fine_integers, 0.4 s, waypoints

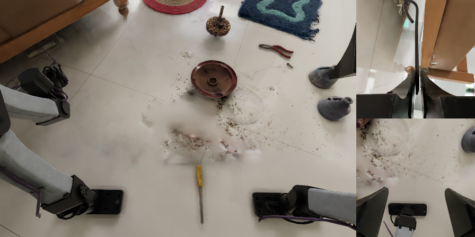R 276 -353 306, 47 1 -88, 1 -100 -1, 87. L 471 516 107, 80 58 -16, 11 12 99, 8. Camera 42 23 580, 40 2 -91, 2 -100 -1
27641,-35344,30571,-30395,-91,-7577,8700,47115,51642,10717,8916,18083,15204,787

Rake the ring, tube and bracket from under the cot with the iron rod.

27633,-35339,30582,-30392,-91,-7578,8700,46850,51824,10266,8935,18230,15207,0
